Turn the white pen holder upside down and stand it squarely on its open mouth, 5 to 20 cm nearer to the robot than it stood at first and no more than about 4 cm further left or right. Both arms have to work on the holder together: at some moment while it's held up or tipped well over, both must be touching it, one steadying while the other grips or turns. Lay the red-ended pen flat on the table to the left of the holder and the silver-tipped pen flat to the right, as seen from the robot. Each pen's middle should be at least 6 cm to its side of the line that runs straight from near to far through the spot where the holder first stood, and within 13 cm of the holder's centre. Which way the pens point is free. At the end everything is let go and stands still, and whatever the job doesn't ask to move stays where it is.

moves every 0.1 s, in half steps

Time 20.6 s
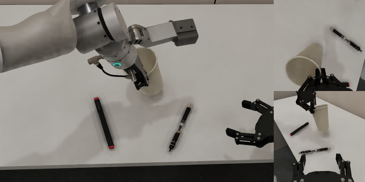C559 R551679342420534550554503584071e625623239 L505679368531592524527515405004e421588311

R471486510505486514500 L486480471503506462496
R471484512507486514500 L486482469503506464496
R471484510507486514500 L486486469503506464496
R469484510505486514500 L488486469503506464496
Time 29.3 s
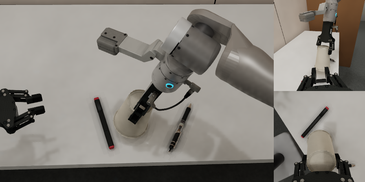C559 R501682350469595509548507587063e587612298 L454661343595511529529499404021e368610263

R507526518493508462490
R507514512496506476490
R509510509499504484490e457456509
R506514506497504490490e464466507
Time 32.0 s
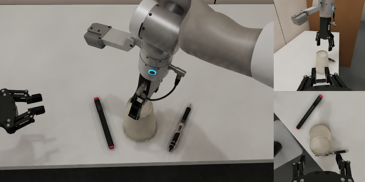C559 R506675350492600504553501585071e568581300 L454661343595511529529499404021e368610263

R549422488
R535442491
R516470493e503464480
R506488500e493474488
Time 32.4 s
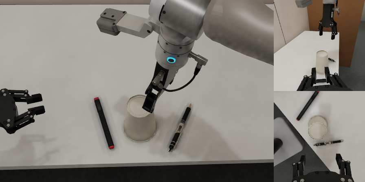C559 R511666349492600505553500585071e574573295 L454661343595511529529499404021e368610263

R504498502
hold
hold
hold
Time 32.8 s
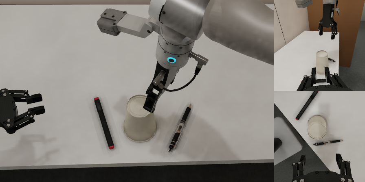C559 R512666349492600505553500585071e573572295 L454661343595511529529499404021e368610263

hold
hold
hold
hold
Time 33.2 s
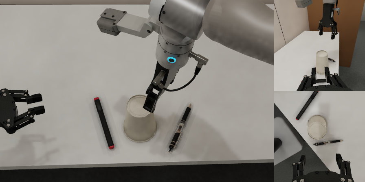C559 R512666349492600505553500585071e573572294 L454661343595511529529499404021e368610263

hold
hold
hold
hold
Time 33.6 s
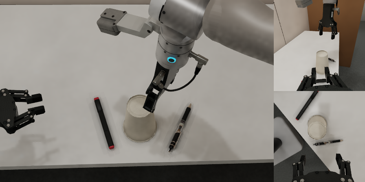C559 R512666349492600505553500585071e573572294 L454661343595511529529499404021e368610263

hold
hold
hold
hold
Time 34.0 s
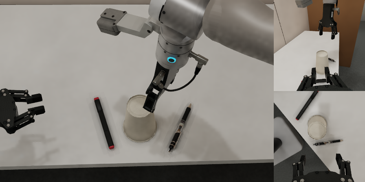C559 R512666349492600505553500585071e573572294 L454661343595511529529499404021e368610263

done
